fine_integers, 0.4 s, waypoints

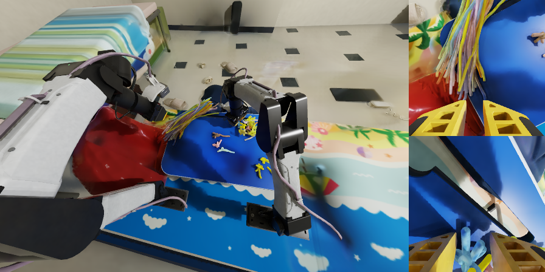R 427 -66 16, 1 -20 -98, 76 -64 14, 30. L 297 256 211, 38 -18 -91, -43 -90 0, 15. Camera 48 7 562, 43 15 -89, 17 -98 -8
42738,-6622,1596,26773,12328,-1131,3028,29664,25609,21069,29027,-6563,6430,1463

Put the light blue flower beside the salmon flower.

42738,-6622,1596,26754,12348,-1135,1949,29678,25599,21098,29022,-6565,6449,1487
